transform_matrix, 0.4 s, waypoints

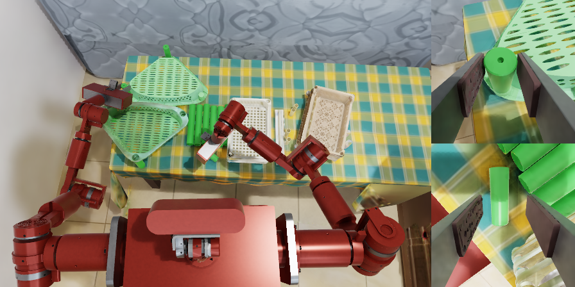R 378 -13 75, 12 13 -98, 77 -64 1, 40. L 648 338 86, 67 -23 -70, -32 -95 0, 29. Camera -23 -34 1256, 34 0 -94, -2 -100 -1
right matrix: 0.632 0.765 0.121 0.378 0.755 -0.644 0.126 -0.013 0.174 0.012 -0.985 0.075; gripper: 0.040
left matrix: 0.668 -0.321 0.671 0.648 -0.223 -0.947 -0.231 0.338 0.710 0.005 -0.704 0.086; gripper: 0.029

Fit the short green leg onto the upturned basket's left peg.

right matrix: 0.626 0.770 0.120 0.379 0.760 -0.637 0.130 -0.007 0.177 0.010 -0.984 0.064; gripper: 0.038
left matrix: 0.670 -0.329 0.665 0.648 -0.230 -0.944 -0.235 0.338 0.705 0.004 -0.709 0.083; gripper: 0.017
